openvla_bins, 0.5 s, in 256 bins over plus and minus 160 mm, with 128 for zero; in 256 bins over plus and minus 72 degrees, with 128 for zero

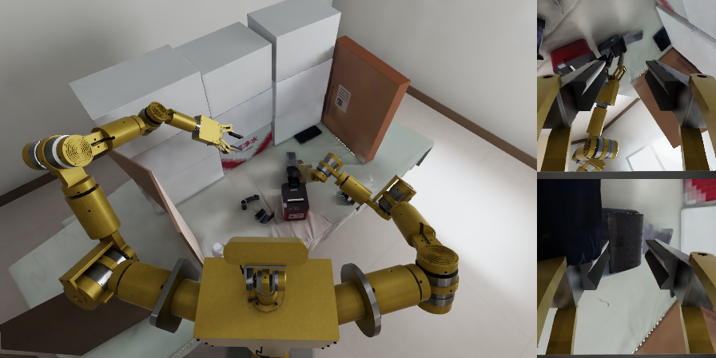R 147 -43 1451, -14 -8 99, -18 -98 -11, 40. L -119 -146 1150, 58 15 80, 7 -99 14, 44. Camera 1255, -1 -56 -83

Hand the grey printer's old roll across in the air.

131 127 107 128 128 128 159 128 128 128 128 128 128 127
